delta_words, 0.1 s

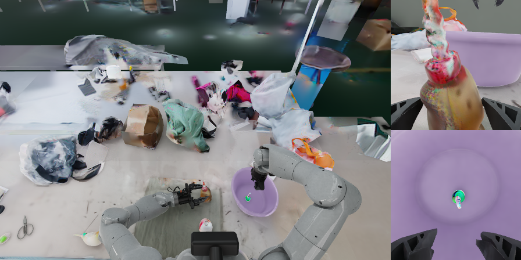R 303 977 502, 0 100 0, 2 0 -100, 44. L 49 1100 512, 96 11 27, 27 1 -96, 56. Camera 1174, 0 74 67, 100 0 0

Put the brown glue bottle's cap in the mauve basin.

R right 0 tipaway 0 open 1 L down 5 near 1 tipaway 0 close 41
